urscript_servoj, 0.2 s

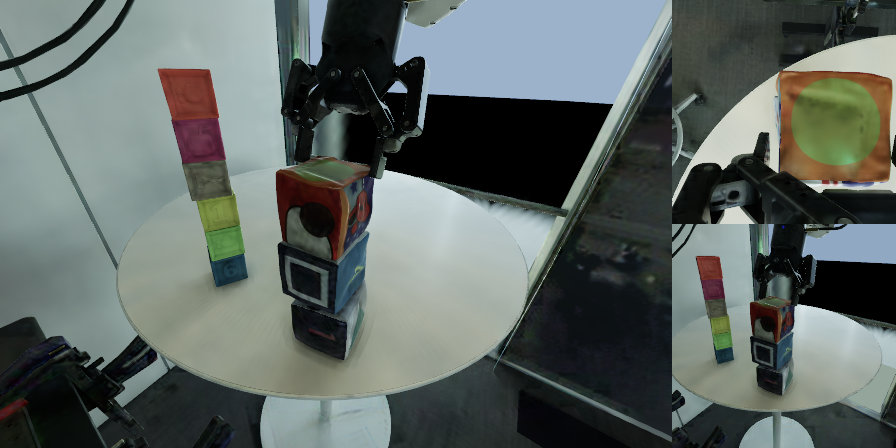R joints -6 7 -15 -109 -7 97 -21, 458 -210 237, -34 -2 -94, -5 100 -1, 88. Camera 237 -361 324, 72 48 -49, 57 -82 3
servoj([-0.1046, 0.1222, -0.2685, -1.8939, -0.1179, 1.6957, -0.3688])
rq_move(0)

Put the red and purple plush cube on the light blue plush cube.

servoj([-0.1030, 0.1062, -0.2673, -1.8223, -0.1120, 1.5908, -0.3750])
rq_move(1)
